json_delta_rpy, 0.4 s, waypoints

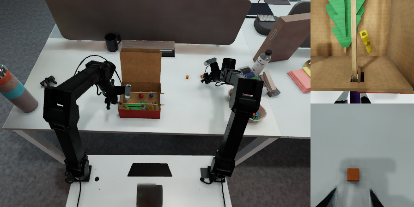R 550 -328 40, 64 30 -71, 42 -91 0, 35. L 334 180 75, 0 -20 -98, -100 2 -1, 11. Camera -182 -1 871, 54 -2 -84, 0 -100 3

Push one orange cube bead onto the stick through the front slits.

{"right": {"position": {"x": 23.5, "y": 12.7, "z": -28.0}, "rotation": {"roll": 0.0, "pitch": -0.2, "yaw": -0.6}, "grip": 0.41}, "left": {"position": {"x": 0.0, "y": -0.1, "z": 0.0}, "rotation": {"roll": -0.1, "pitch": -0.1, "yaw": 0.0}, "grip": 0.00}}
